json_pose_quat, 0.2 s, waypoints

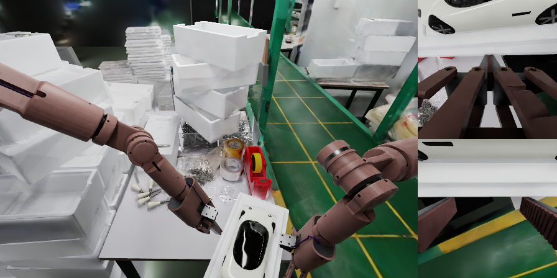R 260 -191 109, 7 16 -98, 90 -43 -1, 81. L 344 -23 131, 0 -45 -89, -89 41 -20, 0. Base. Camera 58 -2 675, 79 0 -61, 0 -100 0
{"right": {"position": [0.260, -0.191, 0.109], "rotation": [0.051, -0.842, -0.533, -0.073], "gripper": 0.081}, "left": {"position": [0.344, -0.023, 0.131], "rotation": [0.121, 0.505, -0.832, 0.196], "gripper": 0.000}, "base": [0.000, 0.000, 0.000]}

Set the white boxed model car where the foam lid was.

{"right": {"position": [0.262, -0.181, 0.107], "rotation": [0.046, -0.847, -0.524, -0.074]}, "left": {"position": [0.349, -0.015, 0.131], "rotation": [0.122, 0.494, -0.839, 0.192]}, "base": [0.000, 0.000, -0.001]}
